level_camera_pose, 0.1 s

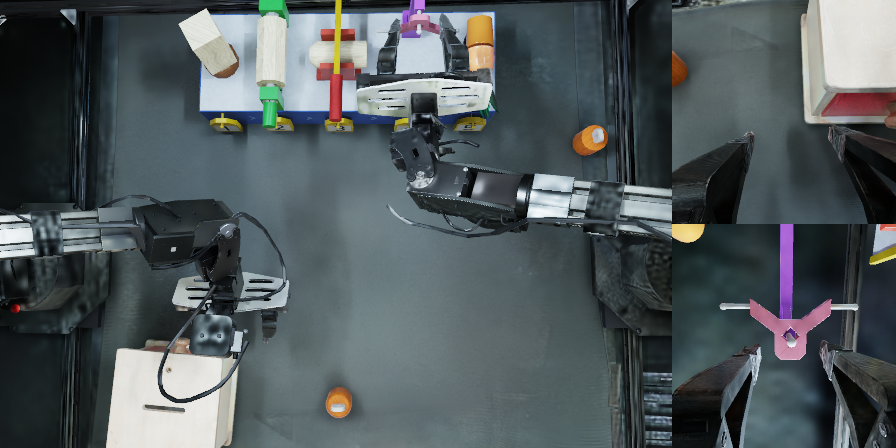R 63 646 291, 1 35 94, -100 3 0, 45. L -182 801 -97, -2 70 -71, -100 -1 2, 57. Camera 868, -6 99 8, 100 6 0
R516662323501535594400503500045 L455700226498570429400499502057

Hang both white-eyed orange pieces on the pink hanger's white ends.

R516659320501535593400502500046 L471702219501561421400501500058
